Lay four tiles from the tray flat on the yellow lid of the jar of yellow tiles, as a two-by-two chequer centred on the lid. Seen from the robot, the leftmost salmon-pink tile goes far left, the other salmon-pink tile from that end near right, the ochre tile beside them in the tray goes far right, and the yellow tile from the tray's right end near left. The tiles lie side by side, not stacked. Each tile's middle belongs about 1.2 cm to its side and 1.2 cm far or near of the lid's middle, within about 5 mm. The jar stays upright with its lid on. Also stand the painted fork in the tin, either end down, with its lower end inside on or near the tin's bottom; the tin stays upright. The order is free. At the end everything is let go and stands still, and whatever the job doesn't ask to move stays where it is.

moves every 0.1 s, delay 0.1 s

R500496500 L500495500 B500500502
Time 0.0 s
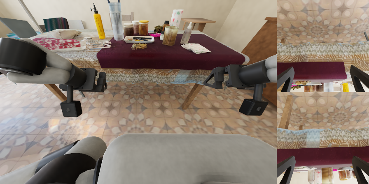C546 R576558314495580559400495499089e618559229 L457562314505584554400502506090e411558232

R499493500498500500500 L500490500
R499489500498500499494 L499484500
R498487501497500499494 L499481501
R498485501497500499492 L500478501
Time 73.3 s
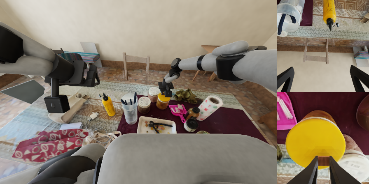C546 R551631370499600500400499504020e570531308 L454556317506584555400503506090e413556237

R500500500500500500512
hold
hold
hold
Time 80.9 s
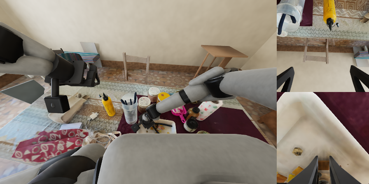C546 R515663319499600500441500581017e571547307 L454556317506584555400503506090e413556237

R502501501500501500506
R502501501
R502501501
R501501501
R501501501
R502501501
R502501501
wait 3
R501501501
R501501501
hold
R502501501
R502501501
R497497498
R492493495
R497475498
R501458502
R513453519501494499500
R524459530502488498500
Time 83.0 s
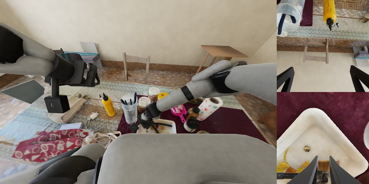C546 R513653317498600498439500579017e573540306 L454556317506584555400503506090e413556237

R529458534502485498500
R531455531501485499500
R532455535501484499500
R535457538502484499500
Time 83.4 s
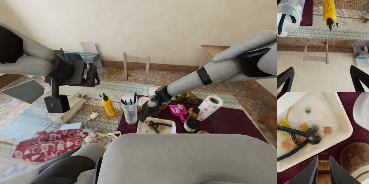C546 R523637328498600499423499563017e578523302 L454556317506584555400503506090e413556237

R533468538502486499500
R529477534502488499500
R523483528501489499500
R523488526500488499500e507503499
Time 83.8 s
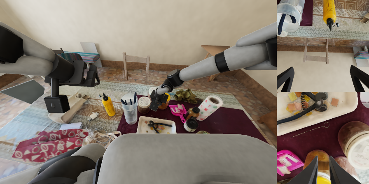C546 R535627341499600500411499545017e582515298 L454556317506584555400503506090e413556237

R525491530501488499500e506507502
R526494530500489500500
R526499525499488500500
R523501527500488500500
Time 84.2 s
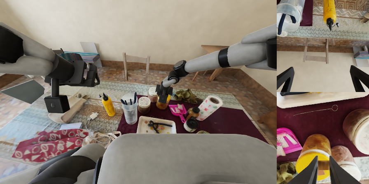C546 R545623352500600500404500528017e583517298 L454556317506584555400503506090e413556237

R517499527500488501500
R514501523500487501500
R513502519500488500500
R509503513500491500500
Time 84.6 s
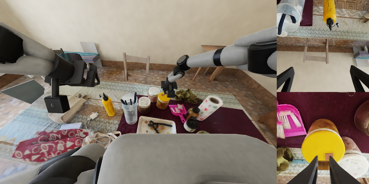C546 R554623363501600501400500510017e580522302 L454556317506584555400503506090e413556237

R502507508500496501500
R500510505
R500512503
R500509502
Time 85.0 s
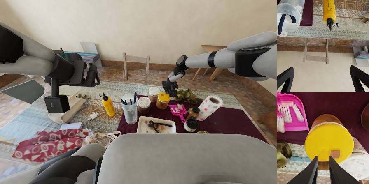C546 R557626366501600501400501504017e578526305 L454556317506584555400503506090e413556237

R498506502
R498502502
R498502502
R498504502
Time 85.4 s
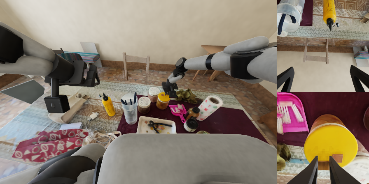C546 R557629367500600500400500504017e577529305 L454556317506584555400503506090e413556237

R498506501
R497506501
R498502501
R498499502
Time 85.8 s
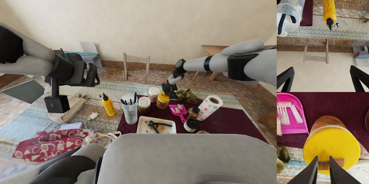C546 R557631366500600500400500504017e577530306 L454556317506584555400503506090e413556237

R498498502
R498498503
R498498503
R498498502
R499499501
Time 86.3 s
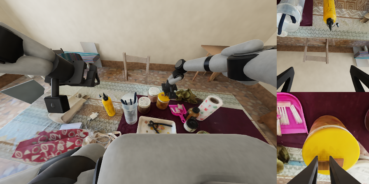C546 R557631366500600500400500504017e577530306 L454556317506584555400503506090e413556237

hold
hold
hold
R500499501500500500514
R500499501500500500514
